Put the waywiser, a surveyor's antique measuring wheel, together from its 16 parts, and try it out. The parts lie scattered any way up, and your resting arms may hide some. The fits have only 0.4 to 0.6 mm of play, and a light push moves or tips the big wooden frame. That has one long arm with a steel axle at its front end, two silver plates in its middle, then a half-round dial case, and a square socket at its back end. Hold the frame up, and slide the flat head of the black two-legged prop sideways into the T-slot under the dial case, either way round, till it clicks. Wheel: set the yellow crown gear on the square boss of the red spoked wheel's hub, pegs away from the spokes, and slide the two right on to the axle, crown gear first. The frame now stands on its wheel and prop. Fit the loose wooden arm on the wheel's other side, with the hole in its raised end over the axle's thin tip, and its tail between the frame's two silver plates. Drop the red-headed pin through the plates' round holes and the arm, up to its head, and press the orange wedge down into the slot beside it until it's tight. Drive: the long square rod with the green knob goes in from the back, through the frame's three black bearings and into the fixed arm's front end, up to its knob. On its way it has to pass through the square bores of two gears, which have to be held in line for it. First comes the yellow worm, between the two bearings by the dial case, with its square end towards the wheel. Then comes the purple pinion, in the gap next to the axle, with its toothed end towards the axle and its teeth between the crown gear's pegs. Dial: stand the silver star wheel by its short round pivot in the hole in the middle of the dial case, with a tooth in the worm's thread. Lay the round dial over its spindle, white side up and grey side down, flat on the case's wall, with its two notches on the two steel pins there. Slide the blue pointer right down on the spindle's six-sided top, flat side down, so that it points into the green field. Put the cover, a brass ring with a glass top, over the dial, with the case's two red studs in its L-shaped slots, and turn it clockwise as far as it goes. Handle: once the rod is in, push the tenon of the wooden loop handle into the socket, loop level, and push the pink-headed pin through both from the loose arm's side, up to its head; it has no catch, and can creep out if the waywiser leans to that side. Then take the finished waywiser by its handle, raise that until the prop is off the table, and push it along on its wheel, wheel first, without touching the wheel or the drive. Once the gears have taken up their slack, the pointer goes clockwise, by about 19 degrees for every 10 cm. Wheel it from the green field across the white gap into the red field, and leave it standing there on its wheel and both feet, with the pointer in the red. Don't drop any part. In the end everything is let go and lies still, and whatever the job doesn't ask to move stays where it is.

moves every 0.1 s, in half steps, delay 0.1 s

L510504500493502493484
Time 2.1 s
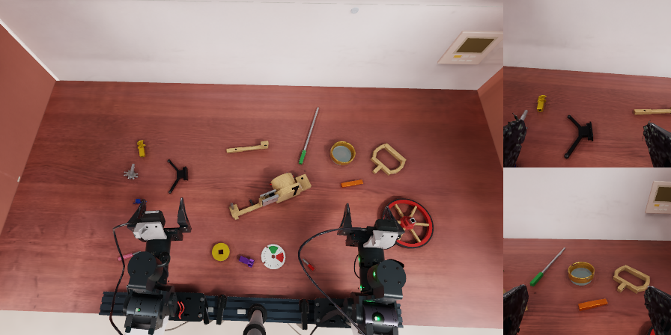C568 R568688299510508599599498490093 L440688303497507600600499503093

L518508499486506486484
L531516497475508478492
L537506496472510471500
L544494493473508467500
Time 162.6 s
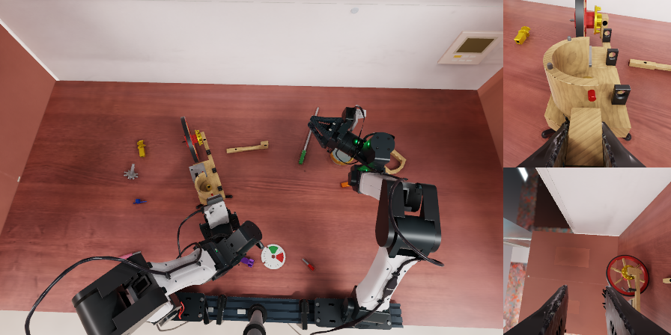C568 R536680357417493556496600506029 L469714309470539587595502532020

L504508499
L504506499
L504506499
L504504499
L504502501
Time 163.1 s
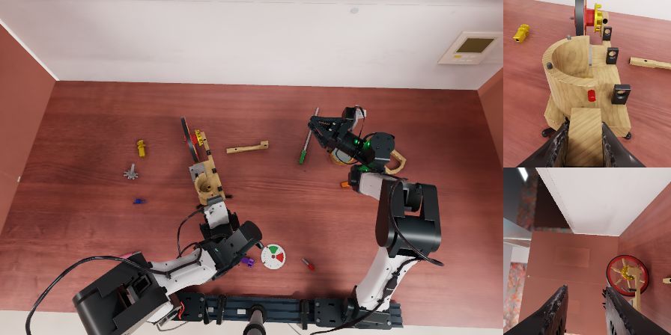C568 R536680357417493556496600506029 L469714309470540587595502532020

hold
R524510504498506502500 L502500500500502500520
R545520509493512505500 L502500500500502500520
R539520509493510505500 L510486500504502499516
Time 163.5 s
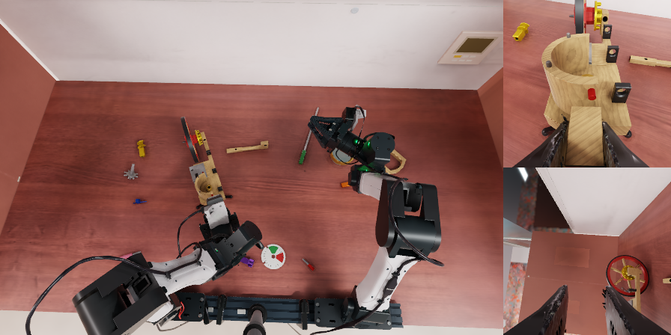C568 R537680357418493556496600506029 L469715309471541586595502531030

R528516505493506505500 L514464500512500498500
R510508500 L522452489515500496500
R504504499 L529440483517498493500
R504506499 L530432477520496487500
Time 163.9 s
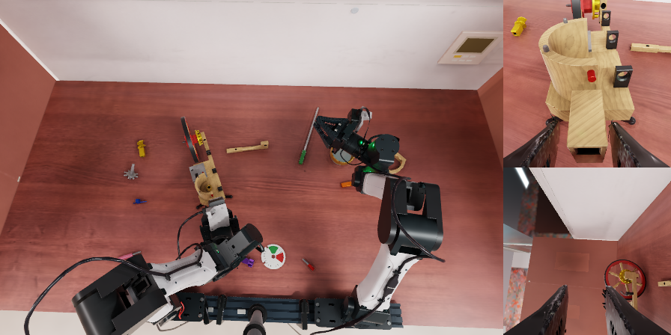C568 R541682358419493559495600505029 L469716306471544585596508528038

R504506499 L528432476523494484500
R504506499 L527440474523492484500
R504506499 L529446474523492486500
R504504499 L536450480519492481500
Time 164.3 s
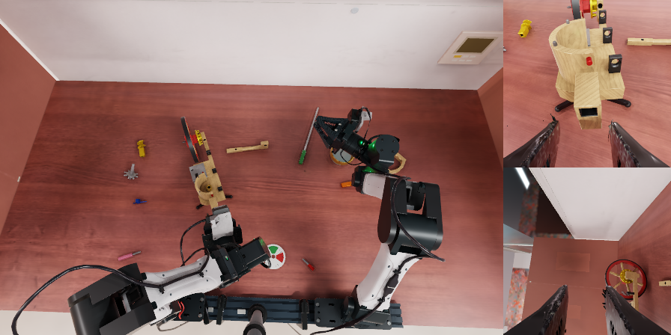C568 R541682358419493559494600504029 L472712298470545584595512527038

R502504498 L543456485513492480500
R500504498 L560464516503490482513
R500504498 L576474543492490485513
R500506498 L567482546489494490507
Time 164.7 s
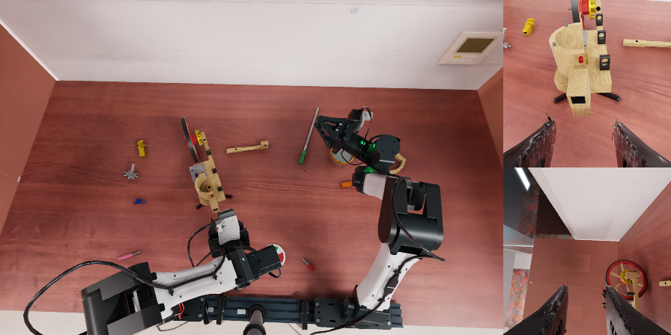C568 R541682358420493559494600504029 L479709298468549581594508532051

R498506498 L557488550485498495500
R500504498 L560492556480502499500
R500504498 L565492563478504500500
L566494568478508500500
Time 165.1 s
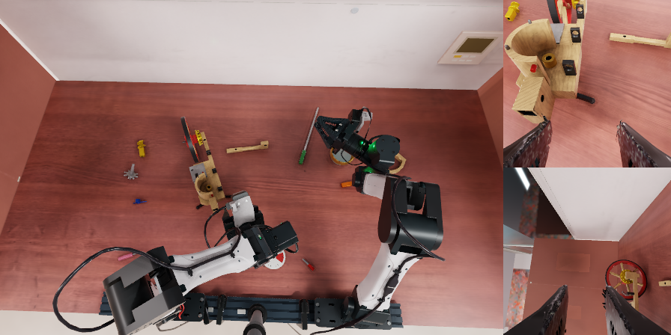C568 R541682358420493559494600504029 L486709305467558574593508535051

L564496569478512498500
L561496571478512498500
L559494575480514497500
L558496579483516495500
